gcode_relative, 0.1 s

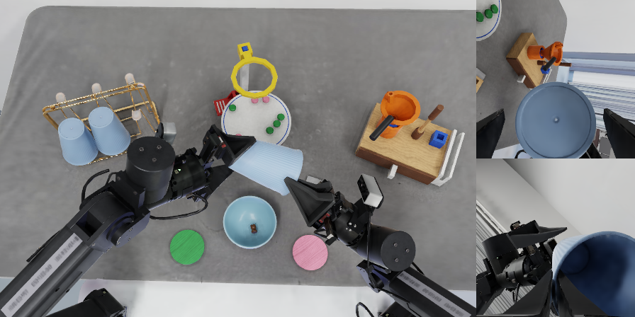R 216 -63 325, 46 78 42, 72 -5 -69, 3. L 262 22 330, 50 -76 -41, 18 -37 91, 82. Camera -2 2 976, 37 3 -93, 2 -100 -2

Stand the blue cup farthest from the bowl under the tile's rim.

T1 G91 G1 X0.0 Y0.0 Z0.0 A0.0 B0.0 C0.0 S0.0
T2 G91 G1 X0.0 Y0.0 Z0.0 A0.0 B0.0 C0.0 S82.3
